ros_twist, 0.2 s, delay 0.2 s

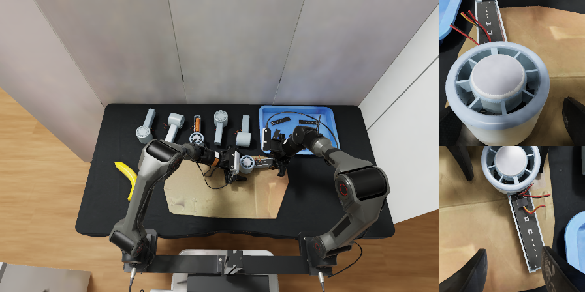R 305 -164 90, 3 29 -96, 99 -11 -1, 44. L 307 -63 14, -4 -84 -54, -100 4 2, 86. Camera -110 30 1013, 46 1 -89, 2 -100 0

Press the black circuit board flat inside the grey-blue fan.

right_twist: {linear: {x: -0.047, y: -0.011, z: 0.062}, angular: {x: 0.12, y: 0.13, z: -0.66}}
right_gripper: {position: 0.052}
left_twist: {linear: {x: -0.004, y: 0.024, z: 0.063}, angular: {x: 0.01, y: 0.01, z: -0.01}}
left_gripper: {position: 0.087}
